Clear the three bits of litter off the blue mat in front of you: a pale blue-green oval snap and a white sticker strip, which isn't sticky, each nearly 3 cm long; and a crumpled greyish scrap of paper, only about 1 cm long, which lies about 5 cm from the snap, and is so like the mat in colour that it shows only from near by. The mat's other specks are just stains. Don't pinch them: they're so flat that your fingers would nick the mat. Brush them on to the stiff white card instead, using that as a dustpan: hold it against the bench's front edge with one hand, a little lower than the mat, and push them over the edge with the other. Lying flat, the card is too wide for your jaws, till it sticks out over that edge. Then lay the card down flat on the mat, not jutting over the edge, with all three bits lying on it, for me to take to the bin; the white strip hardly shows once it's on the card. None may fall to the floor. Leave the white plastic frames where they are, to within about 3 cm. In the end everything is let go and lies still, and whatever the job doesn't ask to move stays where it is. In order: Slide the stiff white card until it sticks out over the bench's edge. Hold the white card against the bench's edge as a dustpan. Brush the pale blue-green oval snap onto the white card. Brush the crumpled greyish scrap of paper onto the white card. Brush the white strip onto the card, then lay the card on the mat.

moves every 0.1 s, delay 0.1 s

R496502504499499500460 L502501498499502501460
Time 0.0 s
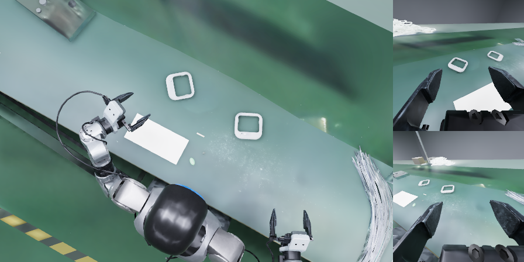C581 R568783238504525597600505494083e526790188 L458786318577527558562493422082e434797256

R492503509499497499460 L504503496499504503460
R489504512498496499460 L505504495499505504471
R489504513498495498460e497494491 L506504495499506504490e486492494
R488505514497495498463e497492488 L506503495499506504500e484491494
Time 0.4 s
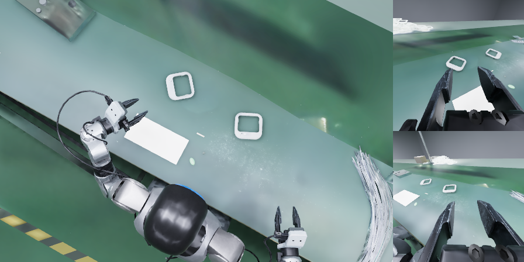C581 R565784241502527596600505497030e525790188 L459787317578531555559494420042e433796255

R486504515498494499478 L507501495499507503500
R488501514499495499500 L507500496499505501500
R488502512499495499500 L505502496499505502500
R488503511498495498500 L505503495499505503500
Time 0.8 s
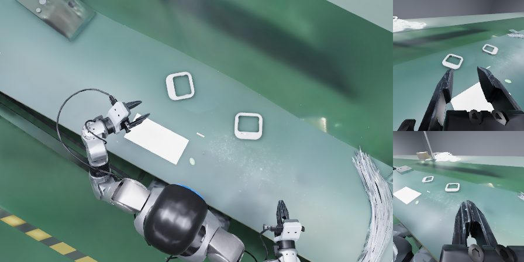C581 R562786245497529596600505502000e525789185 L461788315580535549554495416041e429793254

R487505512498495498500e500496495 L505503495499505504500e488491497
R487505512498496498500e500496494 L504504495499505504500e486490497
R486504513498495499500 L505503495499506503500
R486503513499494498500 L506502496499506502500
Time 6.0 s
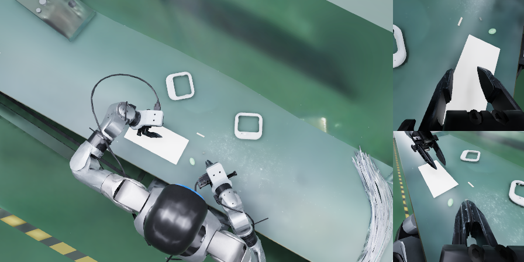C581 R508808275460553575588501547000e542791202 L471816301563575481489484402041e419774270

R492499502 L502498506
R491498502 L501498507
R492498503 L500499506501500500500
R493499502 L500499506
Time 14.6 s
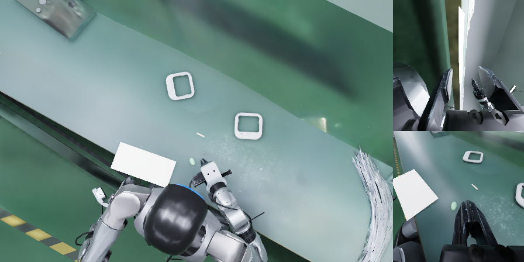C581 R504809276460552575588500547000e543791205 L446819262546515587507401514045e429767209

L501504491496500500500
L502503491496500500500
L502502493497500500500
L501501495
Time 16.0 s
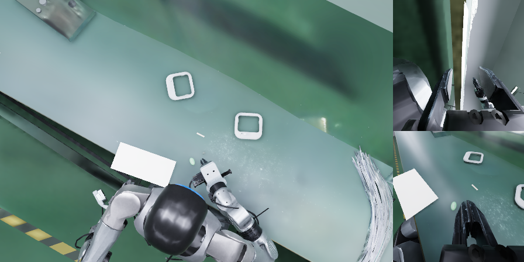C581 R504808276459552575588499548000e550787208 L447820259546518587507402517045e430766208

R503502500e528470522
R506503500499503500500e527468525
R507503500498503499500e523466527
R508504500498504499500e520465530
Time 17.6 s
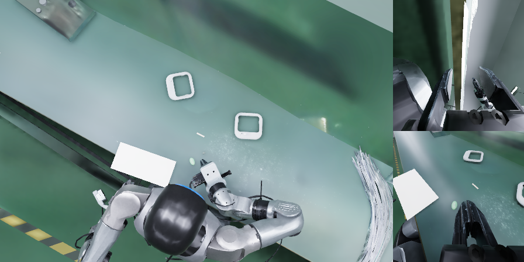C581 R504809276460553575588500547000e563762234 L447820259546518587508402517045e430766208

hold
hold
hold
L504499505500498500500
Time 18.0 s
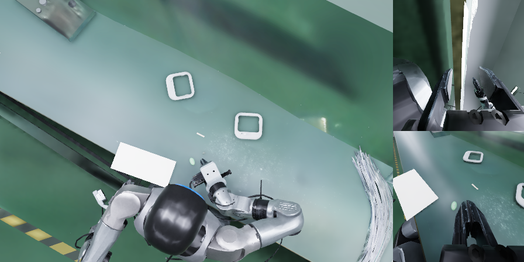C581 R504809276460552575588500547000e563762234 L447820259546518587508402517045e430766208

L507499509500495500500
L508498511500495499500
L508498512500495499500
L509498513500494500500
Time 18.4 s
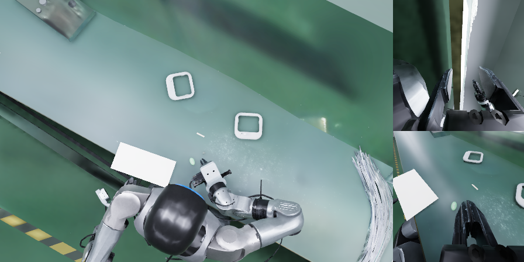C581 R504809277460552575588500547000e563762235 L449820262543519589507402518045e432766207

L508498512500494500500
L509498513501495500500
L509498514501495499500e515507495
L509498513501495499500e516507495
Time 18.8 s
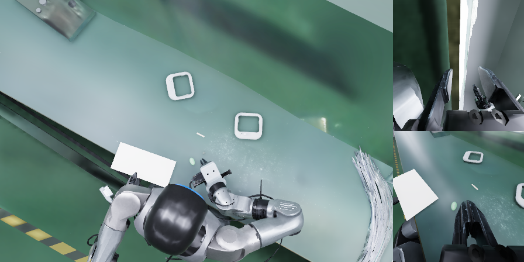C581 R504809277460552575588500547000e563762235 L451820265536520591506402519045e435767205

L507498509
L504498505
L502498504501501500460
L502498504501501499460
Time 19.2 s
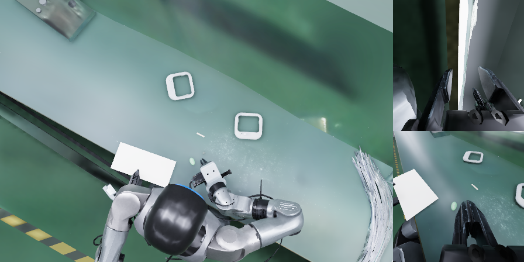C581 R504809277460552575588500547000e563762235 L453820267533520592505402519038e439768204

L502498503501501499468
L502498503501501499488
L501500502
hold
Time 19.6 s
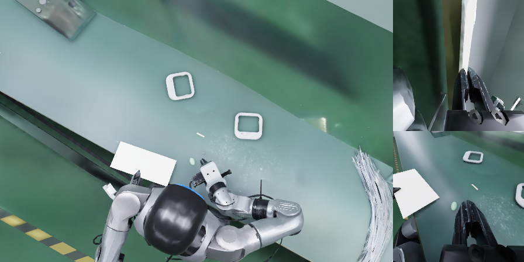C581 R504809277460552575588500547000e563762235 L453819268533518592505402518001e438768204

hold
L501499494500501500500
L501498488501502500500
L502497483501503500500
L503497481501504499500
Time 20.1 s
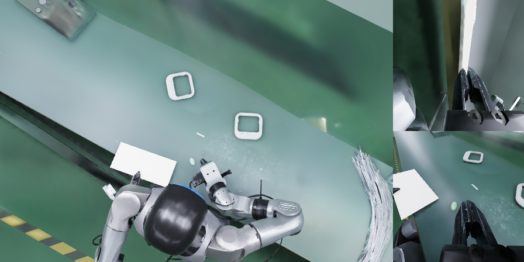C581 R504809277460552575588500547000e563762235 L453819266535518592505402517001e438768204

L503496483501504499500
L500497483502504499500
L498498482502504499500
L496499480501504500500
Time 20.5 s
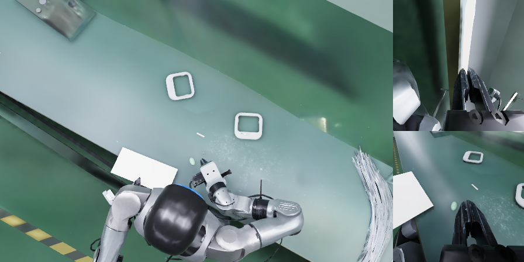C581 R504809277460552575588500547000e563762235 L454818261539517591505401516001e438766204

L496499480501503500500
L496499481501503500500
R499504502501501500500 L496499481501503499500
R499508504502501500500 L495499481501504499500
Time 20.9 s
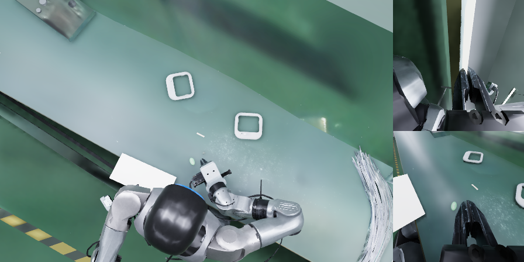C581 R504809277460552575588500547000e562762235 L452818256542515589505401514001e437765204

R498510506503502501500 L495500480501504500500
R499509506504503501500 L495500480501504500500
R498508506504503501500 L495500482501503500500
R500505505503502500500e496506504 L496499487
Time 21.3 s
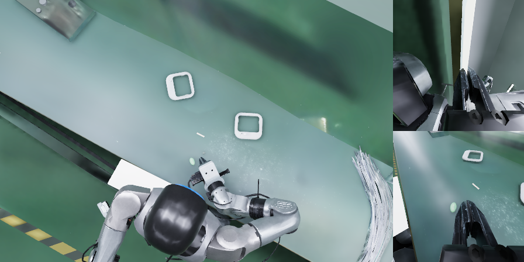C581 R503812278461550577589499545000e561766235 L451818250546514588505401513001e436766204

R500506504503502500500e496506503 L498501492
R500508502503502500500 L499503495
R499510502503502501500 L500504496
R500510502503502501500 L499504496
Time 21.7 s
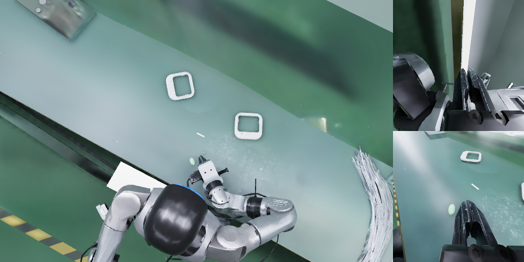C581 R503815280463548580590498543000e559769236 L450819248547514587505401513001e435766205

R500509502503501501500 L500503496
R500505501 L500502496
R499504500502501500500 L500501497
R498505499 L500501498
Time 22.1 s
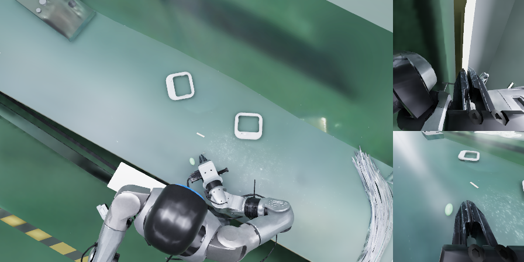C581 R503817281465545582591497541000e558772236 L450821248547514587505401513001e435768205

R498506499 L501501499
R500506500
R499505500501500501500 L501501499
R499504499
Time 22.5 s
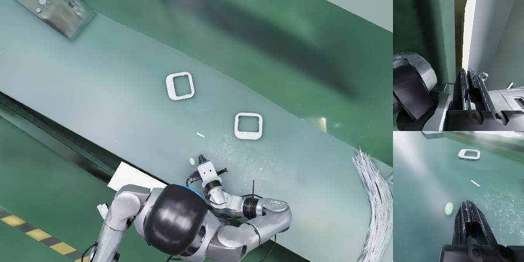C581 R503819281466545583592496540000e557774235 L450821248547513587505401513001e435768206

R499503499 L501500499
R499504499 L501499500
R498505498 L502499502
R498505498 L502499502
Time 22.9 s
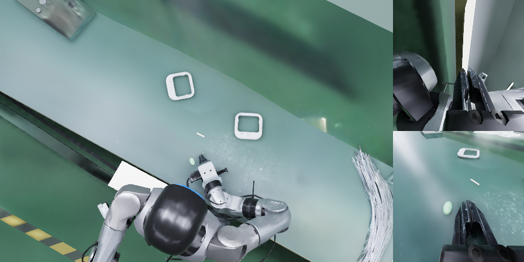C581 R504821281466544583592496540000e557775235 L451821249547514587505401513001e435768206

R498505498 L502499502
R498505498 L502499502
R498506498 L503499503
R499506498 L503499503
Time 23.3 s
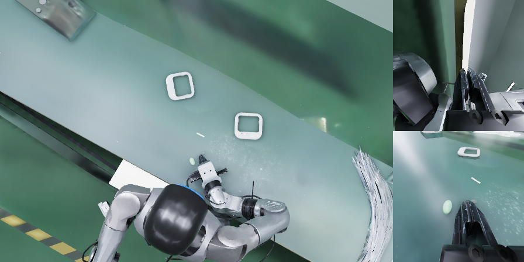C581 R503822281466543583592496540000e556776235 L451821250547514587506401513001e435768206

R500506497 L503499502
R500506496 L503499502
R500506496 L503499502
R500506496 L503499502
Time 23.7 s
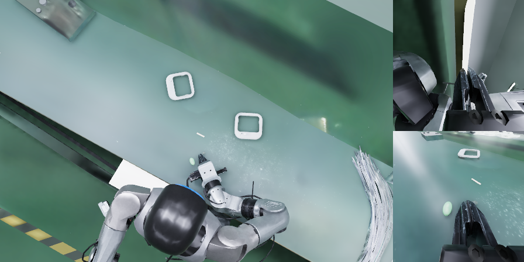C581 R503822282465542584592497540000e556776235 L451821250547515587506401514001e435768205

R500506496 L503499502
R500505496 L503499502
R500505496 L503499502
R500504496 L503499502
R500504496 L503499502
R500504497 L503499502
R500503497 L503499502
R500503497 L503499502
R500503497 L503499502
R500503497 L503499502
R500503497 L503499502
R500503497 L503499502
R500503497 L503499502
R500503497 L503499502
R500503497 L503499502
R495504496 L503499502
R489505494 L503499502
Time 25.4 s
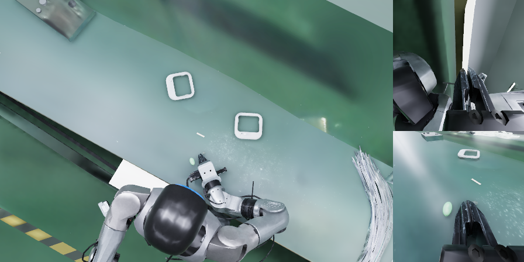C581 R503822282465542584592497539000e555777235 L451821250547515587506401514001e435768205

R488505494 L503499502
R486505494499498499500 L503499502
R486504495498497498500 L503499502
R487505495498496498500 L503499502
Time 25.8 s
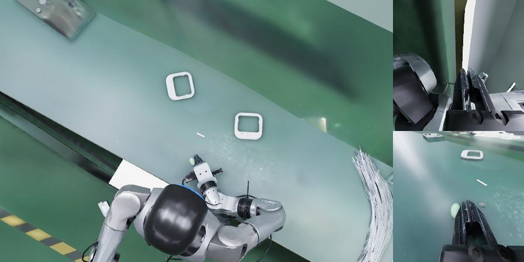C581 R498822281465541584592497540000e553779236 L451821250547515587506401514001e435768205

R488505496498496498500 L503499502
R486505496498494499500 L503499502
R484505496498493499500 L503499502
R489505496498495498500 L503499502
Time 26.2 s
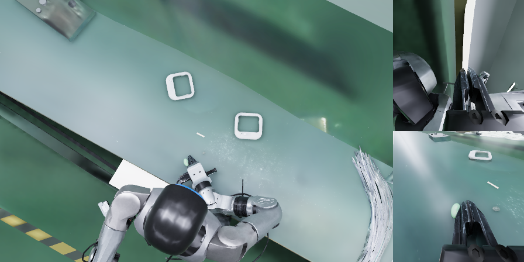C581 R493822281460541582590497544000e551780237 L451821250547515587506401514001e435768205

R489505495498494498500 L503499502
R487505495498493498500 L503499502
R484505494498491498500 L503499502
R489505495498494498500 L503499502
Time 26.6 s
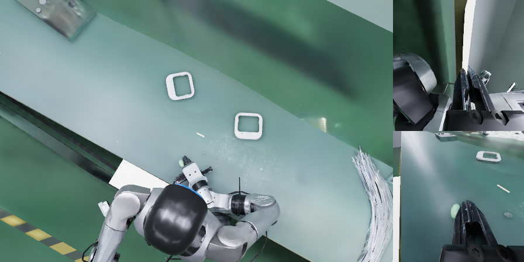C581 R489822280455541579586497550000e550780239 L451821250547515587506401514001e435768205

R489505495498493499500 L503499502
R487505494498491499500 L503499502
R484505493498489498500 L503499502
R489505494498492498500 L503499502
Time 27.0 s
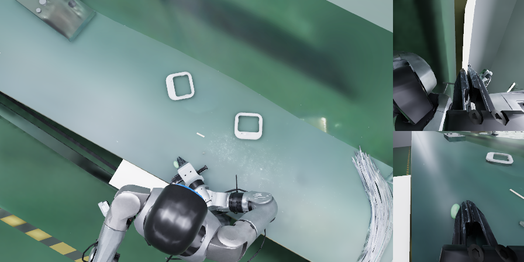C581 R484822279448541575582497558000e548780241 L451821250547515587506401514001e435768205

R489505494498491498500 L503499502
R487505493499488499500 L503499502
R484505492499485498500 L503499502
R484505490499483498500 L503499502
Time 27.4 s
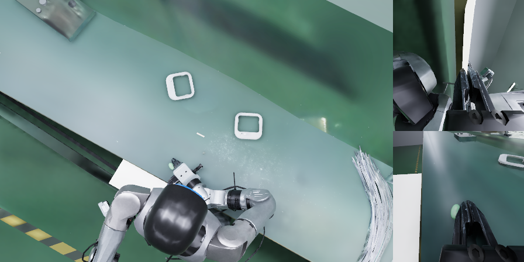C581 R479822278440541569574497567000e547780243 L451821250547515587506401514001e435768205

R484505489499481498500 L503499502
R489505491498485498500 L503499502
R491505492498484498500 L503499502
R490505491498482498500 L503499502
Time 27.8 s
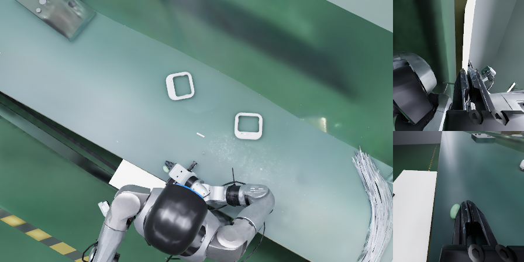C581 R474822275428541556560497580000e546778246 L451821250547515587506401514001e435768205

R489505490499479498500 L503499502
R490505489499478498500 L503499502
R492505489499477497500 L503499502
R493505490500477497500 L503499502
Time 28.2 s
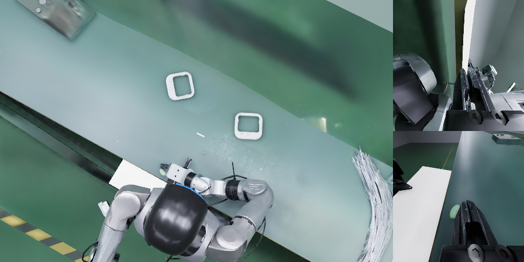C581 R469822272416541537539497592000e544775250 L451821250547515587506401514001e435768205

R494505490500478498500 L503499502
R495505491500478498500 L503499502
R497505491500478497500 L503499502
R498505491500478497500 L503499502
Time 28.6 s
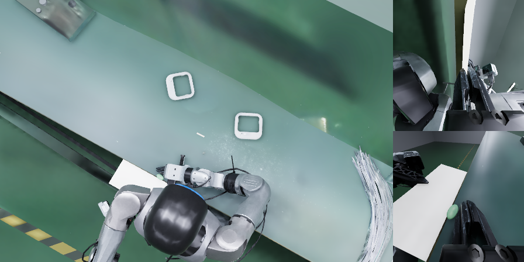C581 R466822269409540513513497599000e542774252 L451821250547515587506401514001e435768205

R499504490500479497500 L503499502
R499504489500479497500 L503499502
R500504487501486497500 L503499502
R500503486501492497500 L503499502
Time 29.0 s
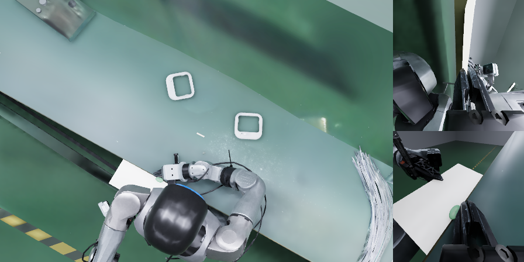C581 R463822265409540491489497599000e538773255 L451821250547515587506401514001e435768205

R501502484501496496500 L503499502
R501502483501497496500 L503499502
R501501490501498497500 L503499502
R502501496 L503499502
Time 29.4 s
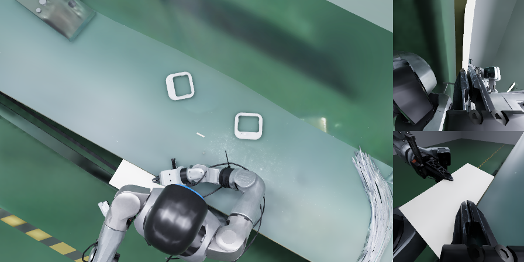C581 R463822259410542486483498599000e538772255 L451821250547515587506401514001e435768205

R505497504 L503499502
R507492508 L503499502
R509488512 L503499502
R505487513 L503499502
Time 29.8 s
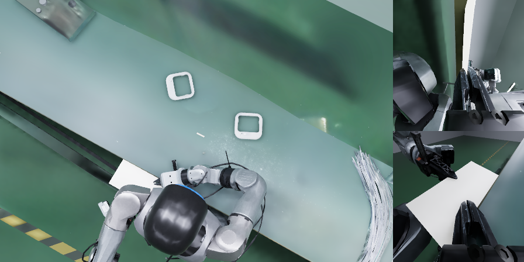C581 R465822258412545484481498598000e539771256 L451821250547515587506401514001e435768205

R504484512501506502500 L503499502
R504480511501511503500 L503499502
R505477511502514504500 L503499502
R502479508502510504500 L503499502
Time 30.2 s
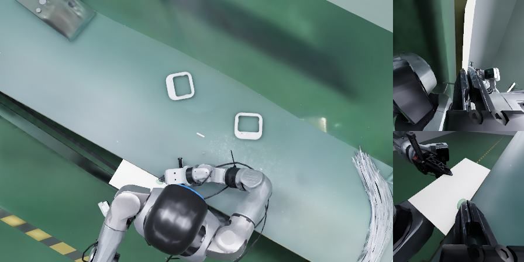C581 R469820261412547491489499599000e543768255 L451821250547515587506401514001e435768205

R503482509502510504500 L503499502
R506484511502511504500 L503499502
R509484512502514503500 L503499502
R506485510502511503500 L503499502
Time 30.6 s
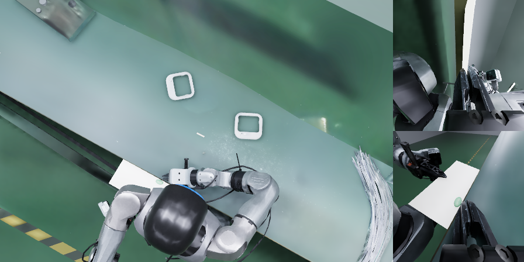C581 R472818263412547503503499600000e547765254 L451821250547515587506401514001e435768205

R507486509502511503500 L503499502
R508486511503511504500 L503499502
R511486513503513504500 L503499502
R507487510502510504500 L503499502
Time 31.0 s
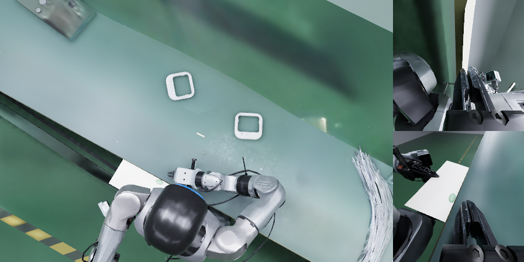C581 R477817266414548516517498598000e551764251 L451821250547515587506401514001e435768205

R507487510502510504500 L503499502
R508487510502512504500 L503499502
R510487512502514503500 L503499502
R507487510503511503500 L503499502
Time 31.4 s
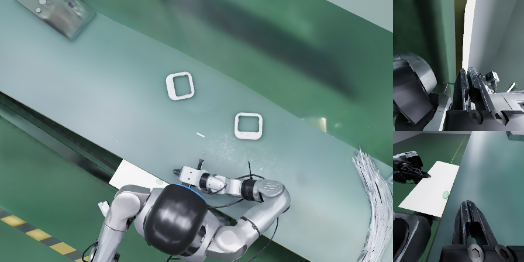C581 R481816268417548528531498595000e554763248 L451821250547515587506401514001e435768205

R508489510503511503500 L503499502
R510489511502512503500 L503499502
R512489512502513503500 L503499502
R508488510503510504500 L503499502
